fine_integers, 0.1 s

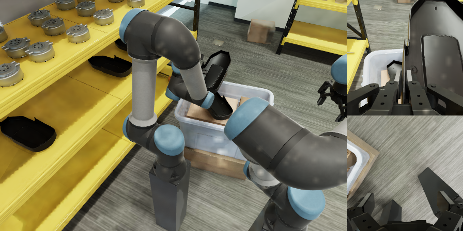R 330 -250 304, -1 1 -100, -69 -73 0, 85. L 519 348 158, 79 -3 -61, 2 -100 8, 6. Camera -500 -37 952, 60 32 -73, 47 -88 0
33029,-25015,30386,-29133,11546,196,8497,51895,34788,15816,27656,770,13541,588

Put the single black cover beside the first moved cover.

33024,-25013,30378,-29133,11547,199,8500,51004,44079,15220,28173,3362,13919,19
